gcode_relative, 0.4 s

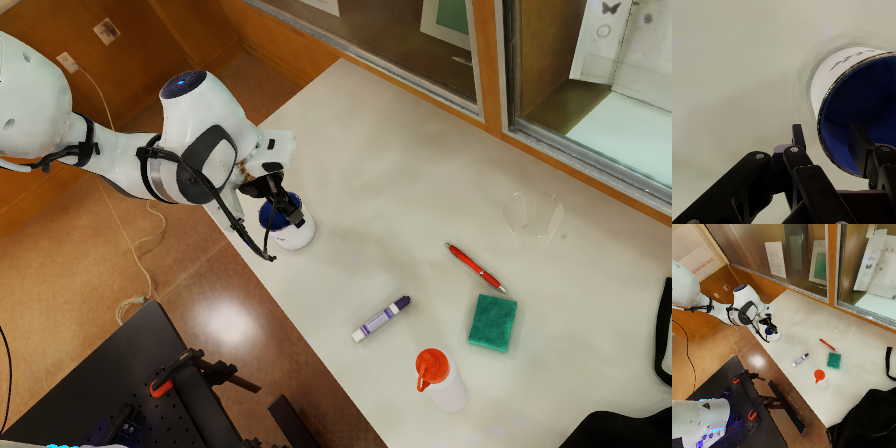R 516 159 95, 2 0 -100, 10 100 0, 37. Camera 411 -416 730, 18 60 -78, 69 -64 -34

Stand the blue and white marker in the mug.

G91 G1 X-18.6 Y-82.1 Z10.2 A-0.7 B-4.5 C-2.1 S54.4
